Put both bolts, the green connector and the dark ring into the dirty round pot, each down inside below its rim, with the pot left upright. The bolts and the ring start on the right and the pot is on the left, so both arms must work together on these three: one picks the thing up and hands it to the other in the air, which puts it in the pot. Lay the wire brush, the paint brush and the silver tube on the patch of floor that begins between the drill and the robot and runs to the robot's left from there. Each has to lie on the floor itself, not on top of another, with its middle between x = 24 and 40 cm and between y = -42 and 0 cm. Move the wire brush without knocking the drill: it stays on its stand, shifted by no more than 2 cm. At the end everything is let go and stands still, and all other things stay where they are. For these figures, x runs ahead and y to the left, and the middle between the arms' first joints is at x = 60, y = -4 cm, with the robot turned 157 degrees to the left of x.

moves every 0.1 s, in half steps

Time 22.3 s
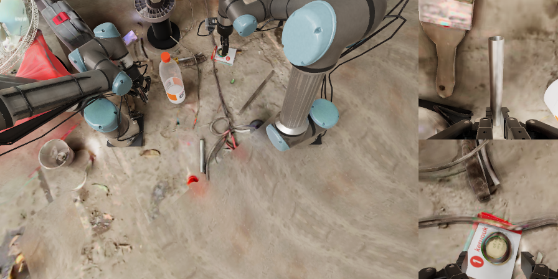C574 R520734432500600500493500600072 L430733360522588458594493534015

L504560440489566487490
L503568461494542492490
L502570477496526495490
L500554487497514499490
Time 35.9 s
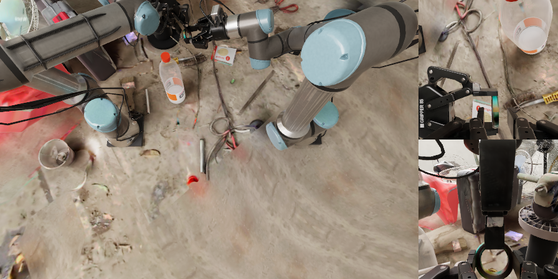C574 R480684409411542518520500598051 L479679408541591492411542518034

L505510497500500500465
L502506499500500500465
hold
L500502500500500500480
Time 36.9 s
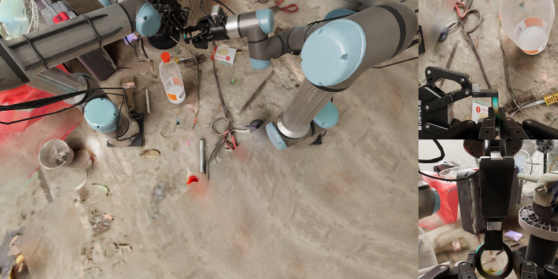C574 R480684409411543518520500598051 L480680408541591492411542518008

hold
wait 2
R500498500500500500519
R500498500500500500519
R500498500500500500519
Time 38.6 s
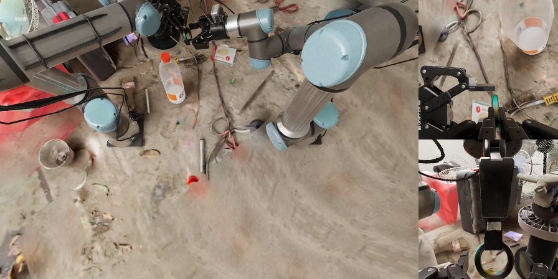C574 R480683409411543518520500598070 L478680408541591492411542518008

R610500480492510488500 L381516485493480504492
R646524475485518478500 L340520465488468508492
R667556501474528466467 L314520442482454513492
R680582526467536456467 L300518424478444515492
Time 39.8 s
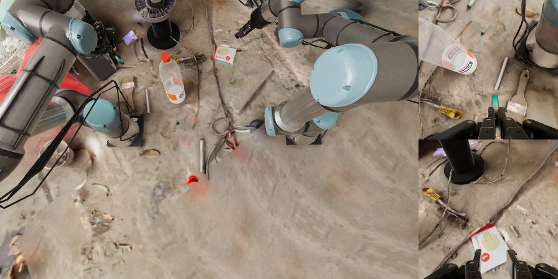C574 R539708432457588521563512577037 L410685383529595493417522449008

R678586622460544446500 L296504384475432517492
R678586622459544444500 L301496379475432517492
R674588620462542445500 L305492370475432517492
R668590616463542447500 L310488366475434517492
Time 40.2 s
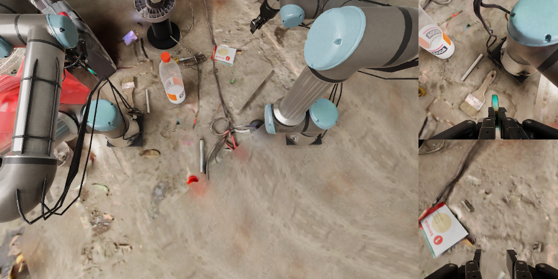C574 R560718447482598511578508562037 L385685369524597491434510425008

R638596595470534457500 L323490351483442515492
R610604575476526465500 L334494338489452514492
R573594549484518477500 L355500322503468514492
R543584528491510487500 L373506308512482512492
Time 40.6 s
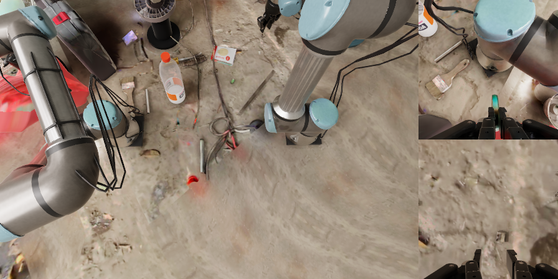C574 R574730456498600501586501552037 L364684351520598492451503413008

R523558515495506494500 L387512297521492512492
R511538508 L400516291526500512492
R506520504 L405522288529502513492
R504510503 L409528286529502515492
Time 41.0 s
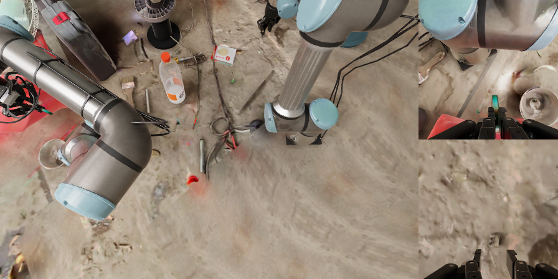C574 R576736458500600500587500550037 L351685327516599502452510413008

R503504501 L415560299531486518492
L419590312535470521492
L431632345535448525492
L442662372536432527492
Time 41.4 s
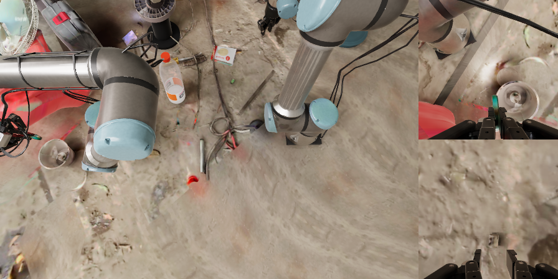C574 R576736458500600500587500550037 L340695305506598518461519410008

L455666404533426526492
L466660425529428524492
L476632447523440520492
L483604461519452515492
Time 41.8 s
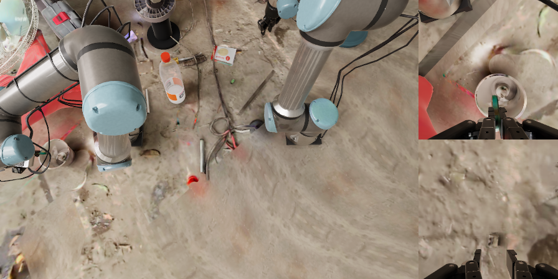C574 R576736458500600500587500550037 L335713295489595529486527405008

L490570476512468510492
L496542487507480505492
L499524494504490503492
L501514497
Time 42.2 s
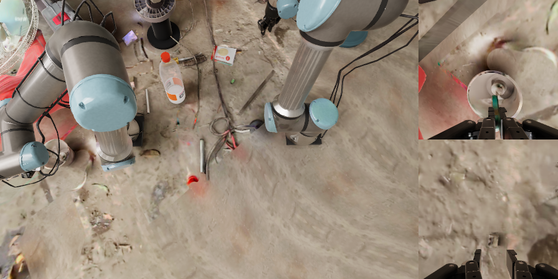C574 R576736458500600500587500550037 L334720292483593531495531405008

L502508499
L502506499
hold
hold
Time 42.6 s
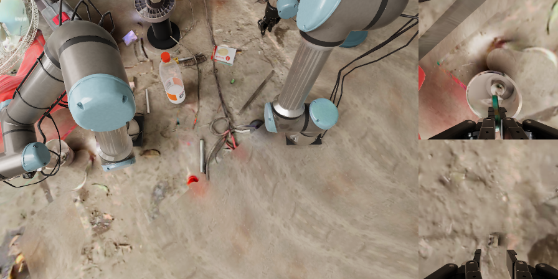C574 R576736458500600500587500550037 L334720292483593531495531405008

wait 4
R499528503500508500500 L492524511
R497554504500516500500 L485550519
R497568504500516500500 L475584530
R499574503500512500500 L472610538
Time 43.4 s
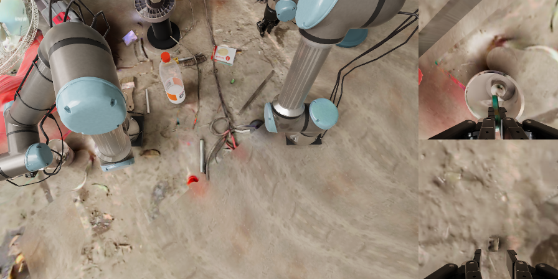C574 R576740458500600500589500546037 L333726294483593531495531405008

R500556500500508500500 L471628545
R500538500 L473638549
R500524500 L476632547
R500514500 L479624544
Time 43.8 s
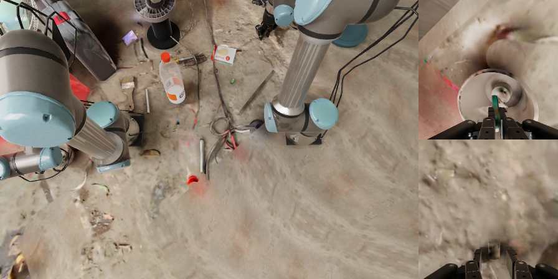C574 R576746458500600500590500544037 L329742299483593531495531405008

R500508500 L484600535
R500506500 L487580529
R500504500500500500463 L492552520
R500502500500500500463 L495532512
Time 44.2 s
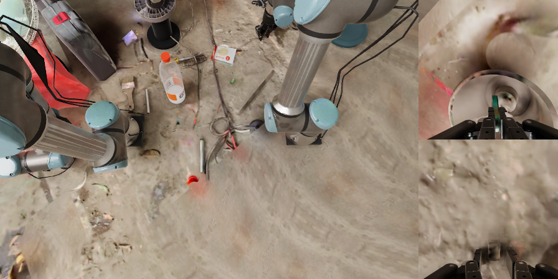C574 R576746458500600500590500544037 L327752303483593531495531405008

R500500500500500500463 L496518506
L497508504
R500498500500500500476 L499504503
R500498500500500500485
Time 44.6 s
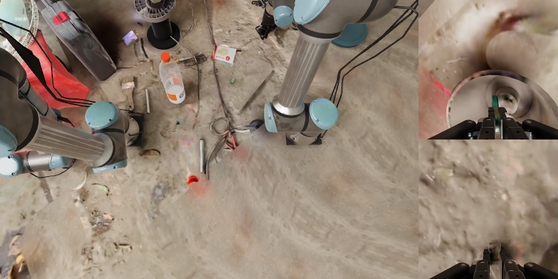C574 R576747458500600500590500544015 L327754303483593531495531405008

R500498500500500500485
R500498500500500500485
hold
hold
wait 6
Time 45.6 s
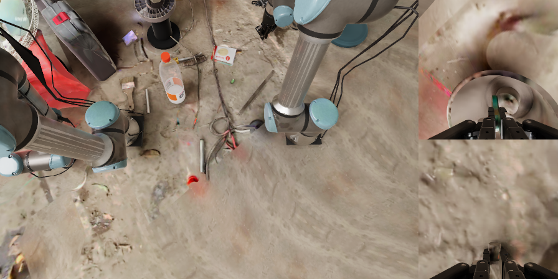C574 R576746458500600500590500544015 L327754304483593531495531405008

R500502500 L499500498500500500514
L499500498500500500513
L499500498500500500513
L499500498500500500513
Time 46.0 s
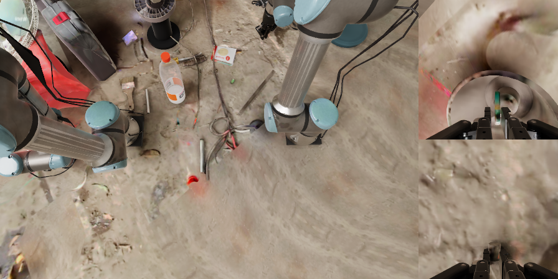C574 R576746458500600500590500544015 L327754304483593531495531405019

R499472498 L504468489
R498442496 L510438480
R478402482505494506490 L520390464
R456368468511488513490 L527350451
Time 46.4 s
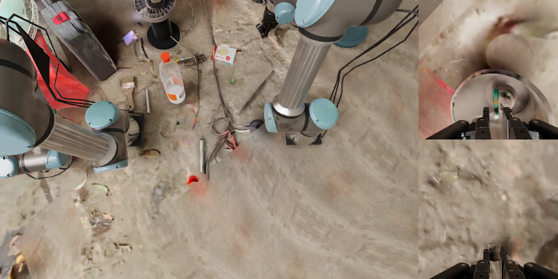C574 R575740458499600501590500544015 L328747301483593531495531405021

R418366442519478524490 L534320446500502500500
R389376418525470532490 L539302443499506498500
R367388400530464539490 L543292470491526491500
R353398391532462542490 L547286495482546486500
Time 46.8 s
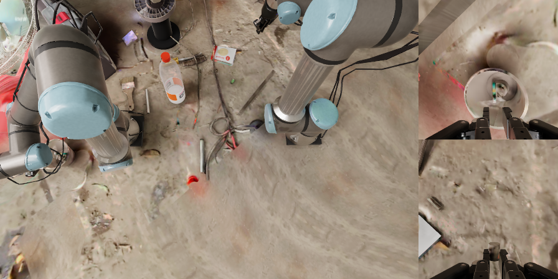C574 R563725449487599509584506554015 L332725295485594531492530405021

R346402386535460545490 L551286526474566479500
R343406383535460545490 L553288550468580476500
R342406381536458547490 L563308583465578475500
R341406380536458547490 L571326610464572473500
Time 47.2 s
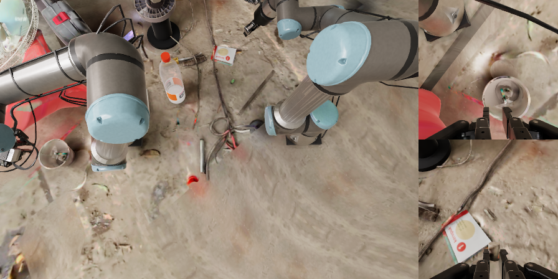C574 R544713436466592520572512568015 L337700300502598521467521408021

R341406380536458547490 L582370640464552477500
R341406380536458547490 L589406664465532479500
R341406380536458547490 L594440679465516484500
R343406379536458547490 L596460687467504487500
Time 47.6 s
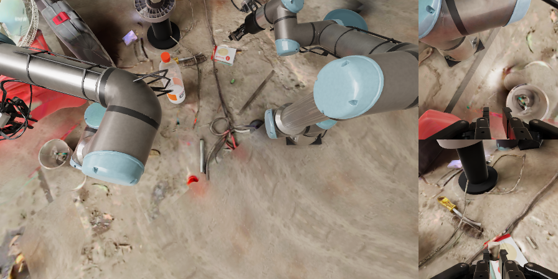C574 R525702422445580525556513582015 L347687320515599506453512413021

R337408386536458547490 L599474690468498489500
R333410395537458549490 L601480693469496491500
R325418421536458547490 L614486687473494491500
R321428447535458545490 L626490681475492490500
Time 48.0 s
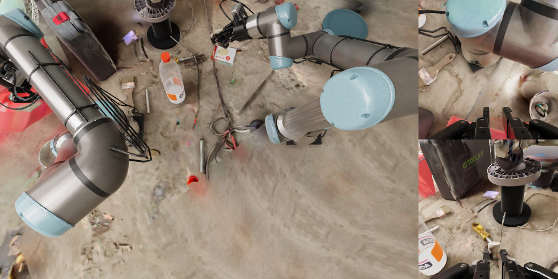C574 R504691410426563525539509592015 L359684343519598494455503411021

R335444472531462541490 L648498666482490491500
R348454494526468536490 L663502652487488491500
R379468503520474528490 L677508639491488491500
R405478506516480523490 L686512630493488490500
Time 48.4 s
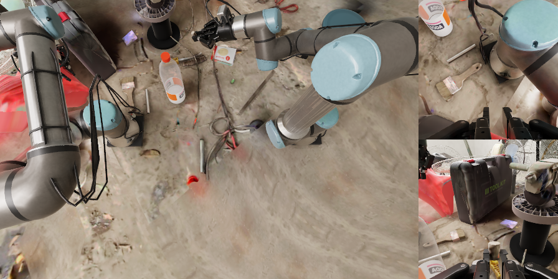C574 R486685408414548520524502597015 L377684363523597489459499409021

R438488506511488514490 L694508619495488489515
R462494505506492508490 L699502612497486488515
R479496503504496505490 L704494603497486490515
R490498503 L707486595497486490515
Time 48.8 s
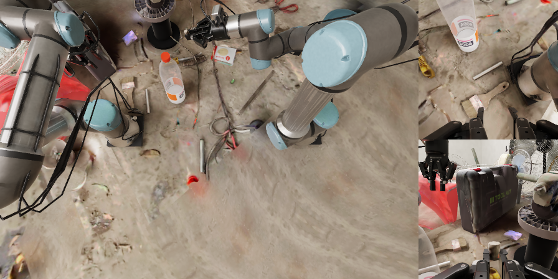C574 R480684409411543518520500598015 L400684377528595489464500407035

R494500501 L708480590497486490500
L711474586497488490500
L712472583497488490500
L712468583497488490500
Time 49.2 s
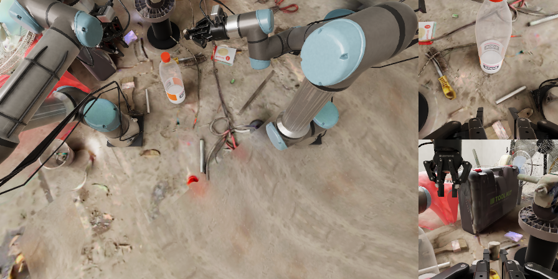C574 R480684409411542518520499598015 L425681389532594490469500405036

L712468583497486490500
L712468583497486490500
L709468581497486490500
L704470581497488490500
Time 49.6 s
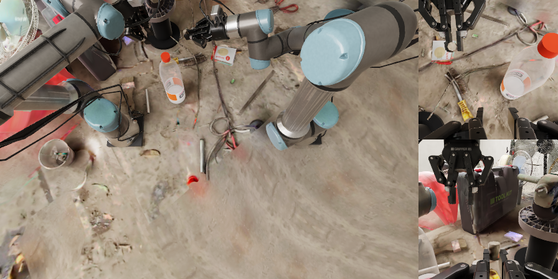C574 R479684409411542518520499598015 L450677399536593491475500403036

L681474570497488490500
L660478562498490492500
L628482549499492494500
L604486540500494496500
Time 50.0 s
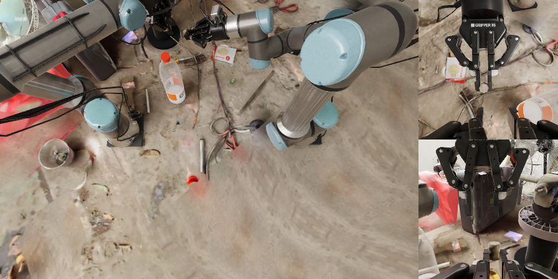C574 R480684409411542518520500598015 L469674407540591492479500402036

L571490528
L545494518
L525496510
L513498505
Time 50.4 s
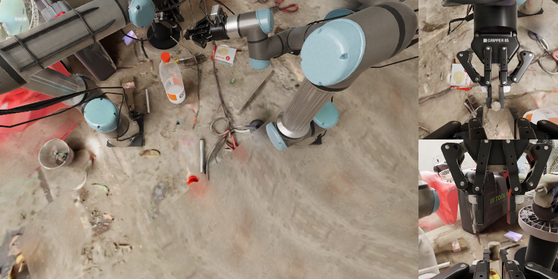C574 R480684409411542518520499598015 L476673409541591492481501402036

L507500501
L504500500
hold
hold
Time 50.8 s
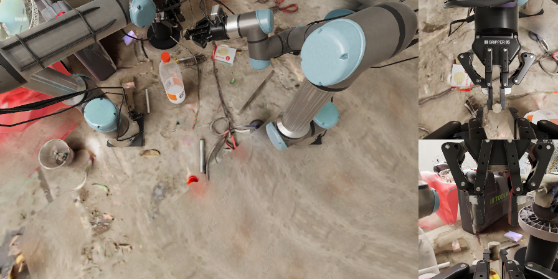C574 R480684409411542518520499598015 L476673410541591493481501402036

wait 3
L509520496
L516538492
L520548490
L521550488
L515538490
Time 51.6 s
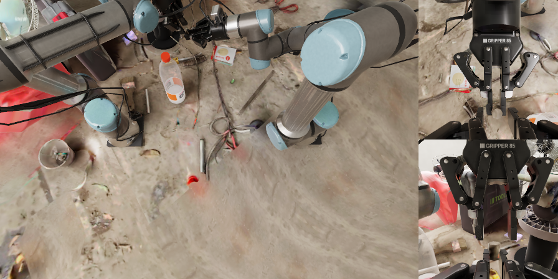C574 R480684409411542518520499598015 L479678409541591493481501402036

L510526493
L505516496500500500463
L501508497500500500463
L500504500500500500463
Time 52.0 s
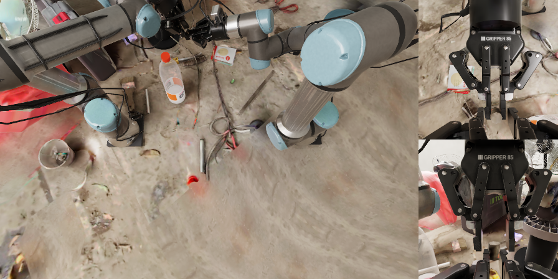C574 R480684409411542518520499598015 L480680408541591493481501402028

hold
L498500501500500500478
L498498501500500500484
L498498501500500500484
L498498501500500500484
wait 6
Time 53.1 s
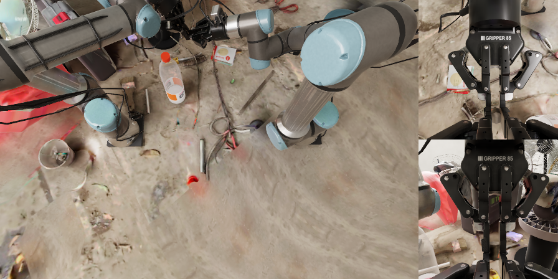C574 R480684409411542518520499598015 L480681408541591492480501402016

R501500502500500500520
R501500502500500500520
R501500502500500500520
R501500502500500500520
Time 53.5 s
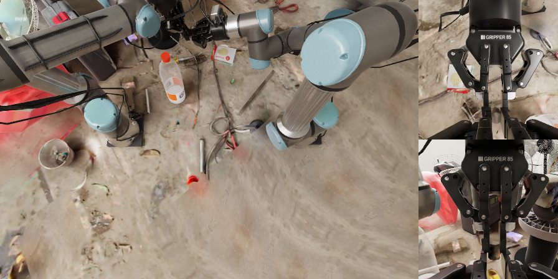C574 R480684409411542518520499598029 L479681408541591492480501402016

R501500502500500500513
hold
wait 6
R530488492499500498500 L470506502
R560478486 L438510506
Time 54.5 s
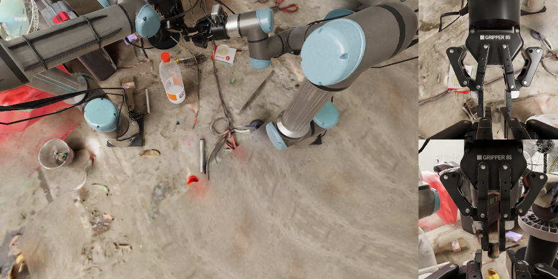C574 R481684409411542518520500598035 L479680408541591493481501402016

R600492478497500484500 L389514487499504503490
R633512471495500471500 L351518468498506505490
R642556500491498449500 L324518446499510507490
R644592526487496433500 L309516428500512509490
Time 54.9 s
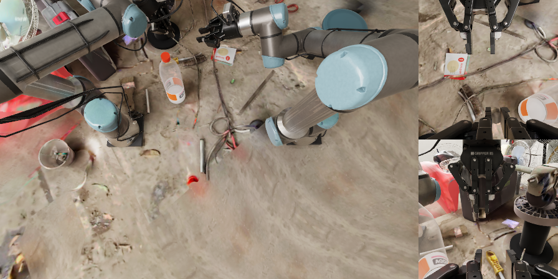C574 R494685408417552517520499598035 L463682406540591492478501402016

R632618569486496420500 L303516416500512509490
R619626602485494414500 L300516409501514511490
R609628627485494410500 L301516406501514511490
R603630643485494410500 L300516404501514511490
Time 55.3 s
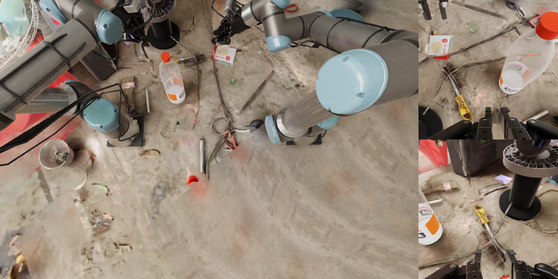C574 R509700419439579512518499598035 L439683396536593491473501404016

R599630652484494408500 L299516402501514511490
R595628658485494410500 L299516402500514509490
R592628656484494412500 L300514400500514509490
R588628653485494414500 L301512397500514509490
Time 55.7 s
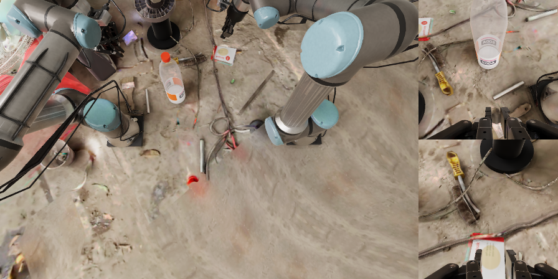C574 R520715438473596505516499599035 L414684385531594489467500405016

R571628623488494430500 L305506393500514509490
R555626595492496446500 L307502387501514511490
R534608561494496465500 L311494383501514511490
R520592537497498479500 L313490377501514511490
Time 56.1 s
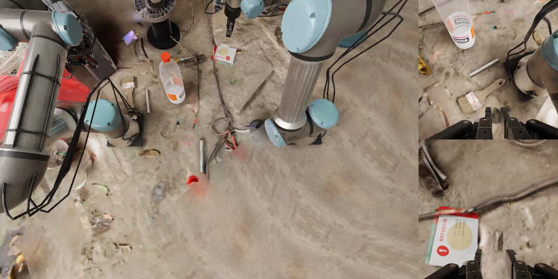C574 R528730451497600501514500599035 L391685372526596488462499408016

R511562519497498490500 L321490370503514510490
R504538509 L326490362504514509490
R502522504 L340496349509512509490
R501510502 L351500337513512509490
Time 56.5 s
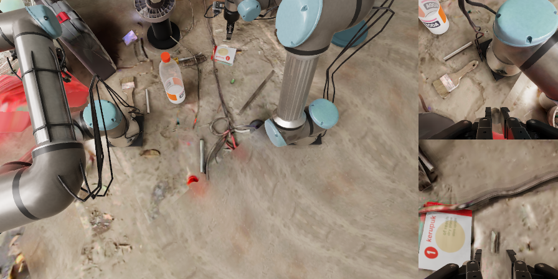C574 R529736452500600500513500599035 L369684357521597490457500410016

R501506502 L369506323519510511490
L383510315523508511490
L391514308528508511490
L398518305528508511490
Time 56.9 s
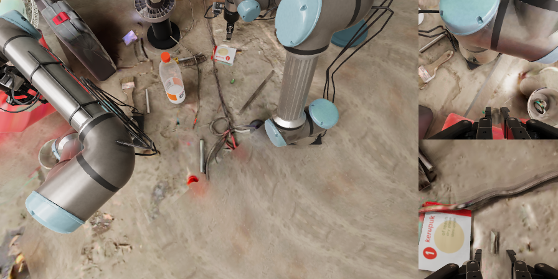C574 R529737452500600500513500599035 L353684336517599499453507412016

L403532305529502513490
L405546306529498515490
L416584327528482522490
L425620347526466525490
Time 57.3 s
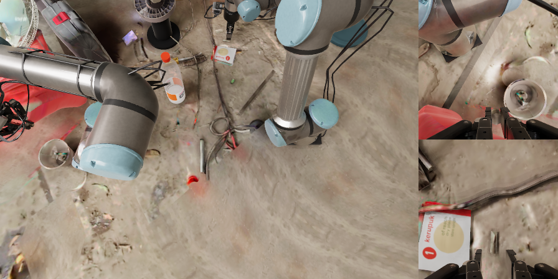C574 R529737452500600500513500599035 L341690314510599511454515412016

L439650376521452530490
L452670401519442531490
L463666425516442528490
L474654442512446525490
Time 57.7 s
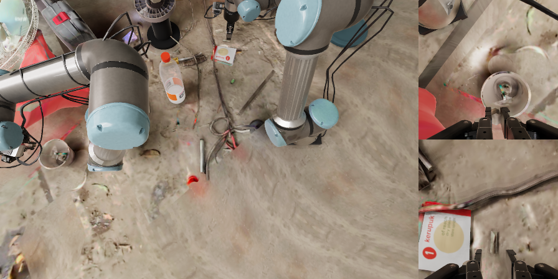C574 R529737452500600500513500599035 L334708301494598520472517406016

L482624458510456520490
L490598469507466514490
L495564480504478509490
L499540489503486505490
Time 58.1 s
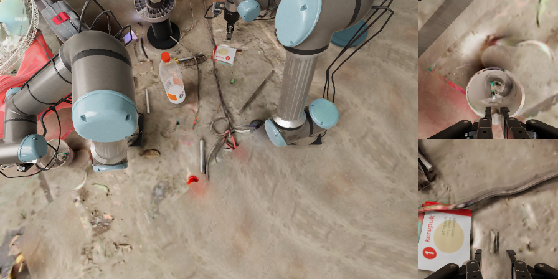C574 R529737452500600500513500599035 L332721296484596521485519403016

L502522495501492502490
L501512497
L502508499
L502504499
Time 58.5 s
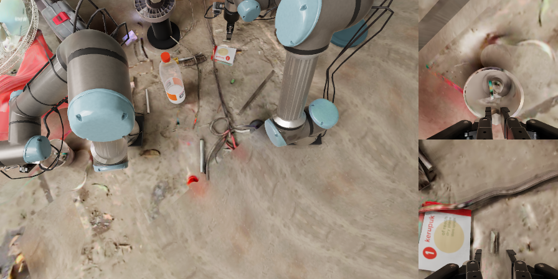C574 R529737452500600500513500599035 L331723296483596521488519403016

L502504499
hold
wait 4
L493508499504486498490
L485518496505470496490
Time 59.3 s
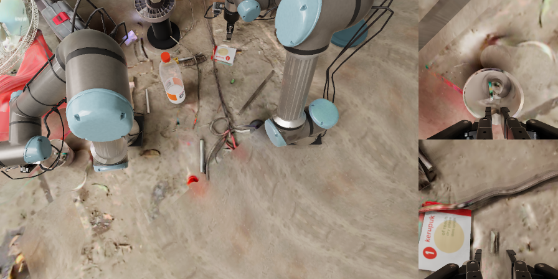C574 R529737452500600500513500599035 L332723296483596521490519402016

L469544495506448495490
L458566496507432492490
L455598504505442493490
L458624514504456494490
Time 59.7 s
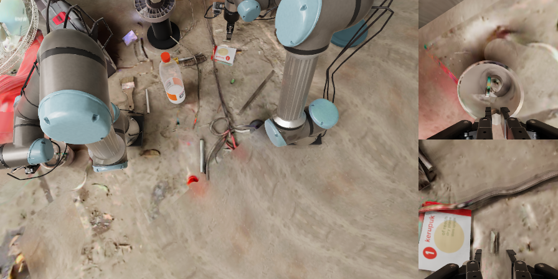C574 R529737452500600500513500599035 L327731295481596519513522403016

L463632520503474496490
L469634524502486499490
L477612522502492499490
L482592518
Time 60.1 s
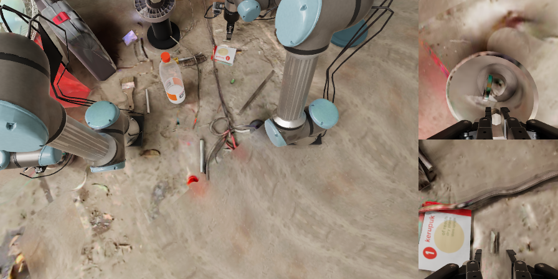C574 R529737452500600500513500599035 L323746298481596519521523405016

L488560512
L493536508
L496520506500500500514
L497510504500500500511
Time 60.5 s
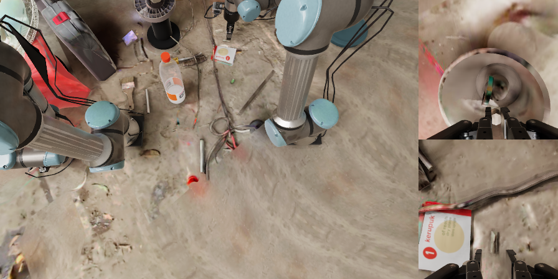C574 R529737452500600500513500599035 L322752299481596519522523405016

L499504503500502500511
L498502501500500500511
hold
hold
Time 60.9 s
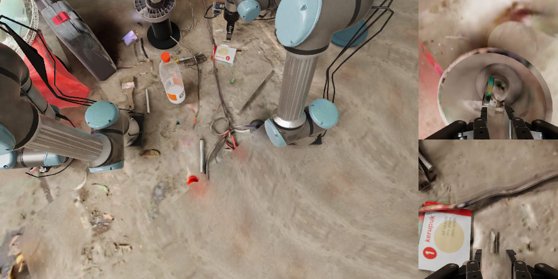C574 R529737452500600500513500599035 L322753299481596519522523405026

hold
hold
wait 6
L506468495
L514436489
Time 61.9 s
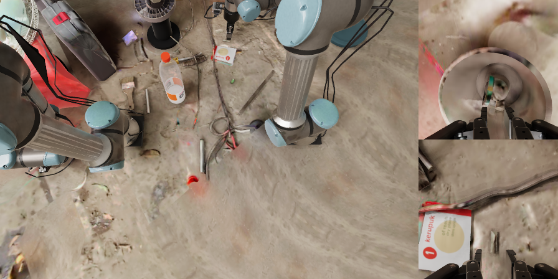C574 R529737452500600500513500599035 L322751299481596519522523405026

L513438489
L511450490
L506470495
L504486498
